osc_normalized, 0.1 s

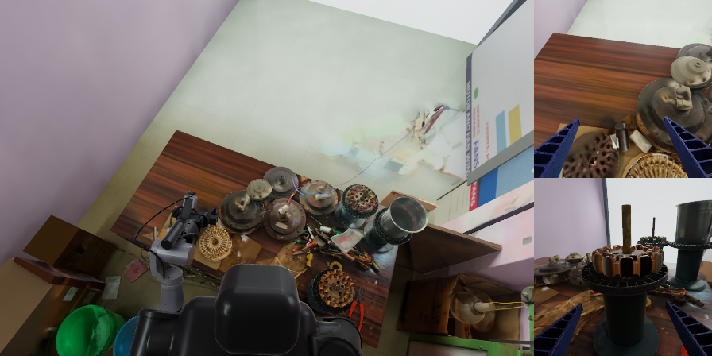R 53 -290 156, 100 3 4, 3 -100 -1, 102. L 439 220 210, 80 -11 -59, -15 -99 -1, 103. Camera 58 -32 1267, 44 0 -90, 3 -100 2

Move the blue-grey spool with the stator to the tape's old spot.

[0.000, 0.000, 0.000, 0.000, 0.000, 0.000, -1.00, 0.000, 0.000, 0.000, 0.000, 0.000, 0.000, -1.00]
